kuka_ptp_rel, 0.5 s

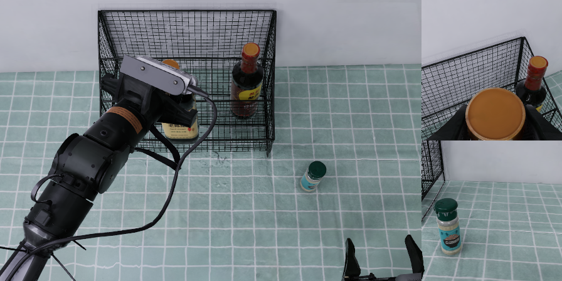R joints -2 -1 4 0 15 -3, 184 -292 164, 97 1 -25, 3 -100 5, 100. L joints -31 87 -90 2 34 -5, 407 65 389, 80 -40 -46, -45 -89 -1, 32. Camera 36 12 1033, 38 -1 -93, -2 -100 0

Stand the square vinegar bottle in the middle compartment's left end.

L: PTP_REL {A1 7.35, A2 7.00, A3 -10.44, A4 -0.36, A5 3.17, A6 0.49}
L: GRIP(0.0)
